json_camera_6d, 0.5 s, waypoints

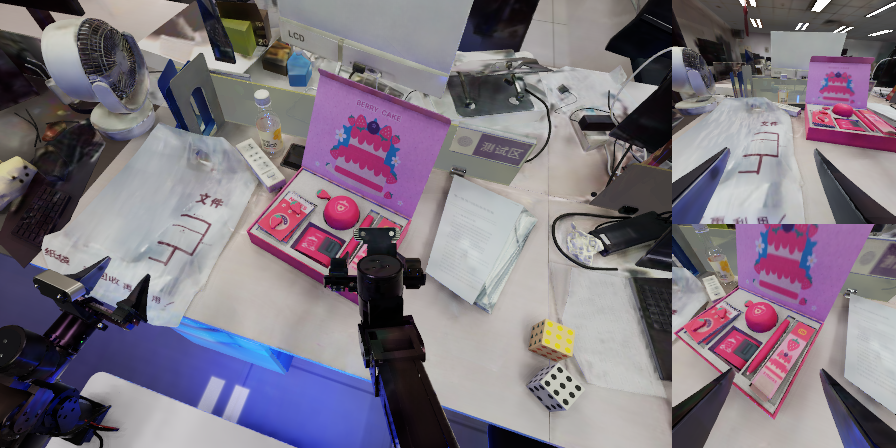R 66 65 659, 1 -42 91, 100 0 -1, 88. L -387 86 633, 37 -76 53, 93 32 -20, 88. Camera 756, 0 -52 -85
{"right": {"position": [0.066, 0.065, 0.659], "rotation": [-0.003, -0.909, -0.416, 1.000, 0.003, -0.013], "gripper": 0.088}, "left": {"position": [-0.387, 0.086, 0.633], "rotation": [0.016, -0.568, -0.823, 0.927, 0.317, -0.200], "gripper": 0.088}}

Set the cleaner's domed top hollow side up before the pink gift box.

{"right": {"position": [0.024, -0.019, 0.743], "rotation": [-0.094, -0.991, -0.090, 0.993, -0.100, 0.056], "gripper": 0.088}, "left": {"position": [-0.387, 0.086, 0.633], "rotation": [0.016, -0.568, -0.823, 0.927, 0.317, -0.200], "gripper": 0.088}}
